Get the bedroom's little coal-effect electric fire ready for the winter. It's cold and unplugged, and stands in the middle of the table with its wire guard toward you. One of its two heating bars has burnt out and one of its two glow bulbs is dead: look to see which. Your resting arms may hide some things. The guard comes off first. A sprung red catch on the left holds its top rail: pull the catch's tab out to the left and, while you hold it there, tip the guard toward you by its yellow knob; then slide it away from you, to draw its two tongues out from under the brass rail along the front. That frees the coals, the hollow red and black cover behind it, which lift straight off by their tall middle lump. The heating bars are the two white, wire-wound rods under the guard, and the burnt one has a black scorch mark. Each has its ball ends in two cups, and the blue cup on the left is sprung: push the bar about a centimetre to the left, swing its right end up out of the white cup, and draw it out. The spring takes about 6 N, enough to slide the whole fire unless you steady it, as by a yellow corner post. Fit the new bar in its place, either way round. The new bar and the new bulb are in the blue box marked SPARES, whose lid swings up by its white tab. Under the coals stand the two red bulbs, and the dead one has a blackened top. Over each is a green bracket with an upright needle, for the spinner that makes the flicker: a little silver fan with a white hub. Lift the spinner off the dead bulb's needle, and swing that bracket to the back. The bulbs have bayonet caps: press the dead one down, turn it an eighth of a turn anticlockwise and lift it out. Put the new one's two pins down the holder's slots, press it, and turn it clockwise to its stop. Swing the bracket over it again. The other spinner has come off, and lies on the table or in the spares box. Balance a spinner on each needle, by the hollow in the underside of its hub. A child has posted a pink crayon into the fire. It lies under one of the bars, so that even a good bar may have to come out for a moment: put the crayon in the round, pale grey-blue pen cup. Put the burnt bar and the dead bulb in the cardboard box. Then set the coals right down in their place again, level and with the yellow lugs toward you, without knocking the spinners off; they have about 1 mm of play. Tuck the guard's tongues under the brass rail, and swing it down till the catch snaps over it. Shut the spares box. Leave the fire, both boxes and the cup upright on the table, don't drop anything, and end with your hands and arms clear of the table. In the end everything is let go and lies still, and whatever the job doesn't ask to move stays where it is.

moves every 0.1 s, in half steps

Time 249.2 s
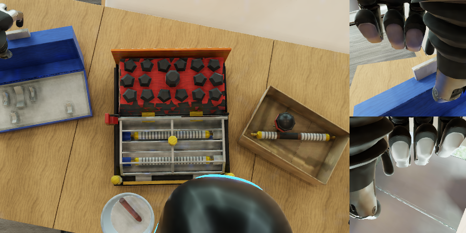C581 R579642268438498578428543445045e566664185 L438680315501599488520511597049e433628250

R503500499 L498488508
L498488508
L498488508
L498488508
L500490509
L499492506
L498494504
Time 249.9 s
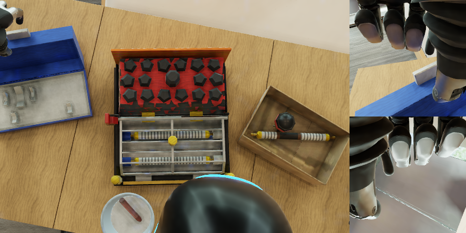C581 R579642268439498579428543445045e566664185 L438679316500599490520510597049e434628250

hold
L497496501
L497498501
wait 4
L497498501
hold
hold
L495522502
L491544505504498502500
L492542489504502500500
L498524472506506501500
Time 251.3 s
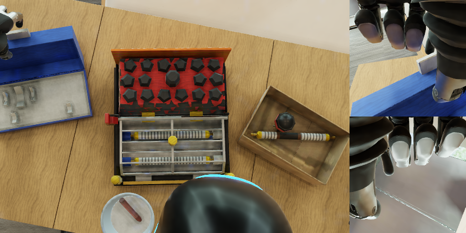C581 R579642268439498579428543445045e566664185 L436685315499600492520508598049e434630249

L506496456511512496500
L516480450516516494500
L523480444518518491500
L529482445520520490500
L529488445520520487500
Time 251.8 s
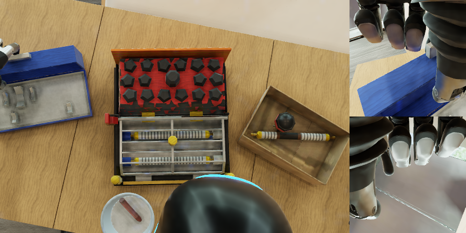C581 R579642268439498579428543445045e566664185 L436684302500600502531499595049e426626237

L527494444520520487500
L524500445517518488500
L521506443515520492500
L518516444512520494500
L515524445509518495500
